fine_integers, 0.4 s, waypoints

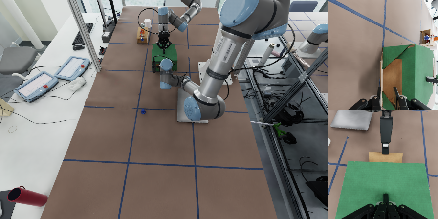R 428 -109 129, -3 34 -94, 100 7 0, 0. L 414 43 81, 5 -69 -72, 5 -72 70, 30. Camera 378 1109 1013, 2 -58 -82, -100 -4 -1
42803,-10886,12918,-19528,-20970,-3422,19,41381,4292,8058,23710,757,328,3050

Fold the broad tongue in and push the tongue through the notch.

42790,-10893,12919,-19528,-20970,-3413,16,41373,6596,7074,23717,762,326,1467
